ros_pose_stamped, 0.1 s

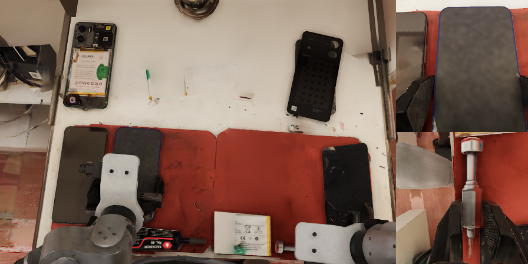R 122 -175 17, 1 37 -93, 100 -7 -1, 17. L 227 108 17, 69 -1 -72, -3 -100 -2, 77. Camera 97 -1 676, 30 1 -95, 4 -100 0
right_pose: {position: {x: 0.1224, y: -0.1751, z: 0.0172}, orientation: {x: -0.718, y: -0.670, z: -0.132, w: 0.133}}
right_gripper: {position: 0.0168}
left_pose: {position: {x: 0.2268, y: 0.1078, z: 0.0168}, orientation: {x: -0.929, y: 0.017, z: -0.371, w: 0.002}}
left_gripper: {position: 0.0768}

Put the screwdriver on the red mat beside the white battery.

right_pose: {position: {x: 0.1232, y: -0.1743, z: 0.0174}, orientation: {x: -0.718, y: -0.670, z: -0.132, w: 0.133}}
right_gripper: {position: 0.0504}
left_pose: {position: {x: 0.2267, y: 0.1074, z: 0.0169}, orientation: {x: -0.929, y: 0.014, z: -0.371, w: 0.003}}
left_gripper: {position: 0.0822}
